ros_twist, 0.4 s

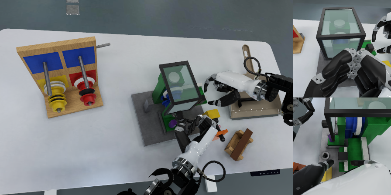R 417 -142 150, -13 63 -77, 98 19 0, 34, tips -34 97 197, -37 155 216, -44 110 161, -64 116 153, -85 122 146. L 331 -47 169, 80 10 -59, 12 -99 0, 0, tips 41 119 192, 43 156 203, 46 120 151, 68 124 144, 89 128 137. Camera 146 195 762, 39 -19 -90, -7 -98 18

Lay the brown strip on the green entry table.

right_twist: {linear: {x: -0.002, y: -0.004, z: 0.004}, angular: {x: -0.01, y: 0.01, z: 0.01}}
right_gripper: {position: 0.042}
right_thumb: {thumb_x: 0.000, thumb_y: 0.000, thumb_z: 0.000}
right_index: {index_x: 0.000, index_y: 0.000, index_z: 0.000}
right_middle: {middle_x: 0.000, middle_y: 0.000, middle_z: 0.000}
right_ring: {ring_x: 0.000, ring_y: 0.000, ring_z: 0.000}
right_little: {little_x: 0.000, little_y: 0.000, little_z: 0.000}
left_twist: {linear: {x: 0.000, y: 0.000, z: 0.000}, angular: {x: 0.00, y: 0.00, z: 0.00}}
left_gripper: {position: 0.000}
left_thumb: {thumb_x: 0.000, thumb_y: 0.000, thumb_z: 0.000}
left_index: {index_x: 0.000, index_y: 0.000, index_z: 0.000}
left_middle: {middle_x: 0.000, middle_y: 0.000, middle_z: 0.000}
left_ring: {ring_x: 0.000, ring_y: 0.000, ring_z: 0.000}
left_little: {little_x: 0.000, little_y: 0.000, little_z: 0.000}
